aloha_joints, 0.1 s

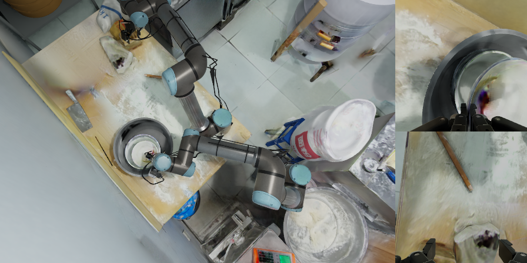R joints -20 -58 58 -86 -78 -17, -58 -990 259, 21 -1 -98, 98 -4 21, 87. L joints 23 -54 64 -116 -93 100, 425 -424 223, 6 -28 -96, 21 -93 29, 6. Camera 358 -181 1541, -15 -11 -98, -61 79 0
[0.397, -0.948, 1.109, -2.016, -1.617, 1.744, 0.07, -0.344, -1.017, 1.019, -1.509, -1.369, -0.305, 0.99]

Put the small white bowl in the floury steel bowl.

[0.394, -0.906, 1.064, -1.987, -1.616, 1.741, 0.00, -0.344, -1.017, 1.019, -1.509, -1.369, -0.305, 1.00]
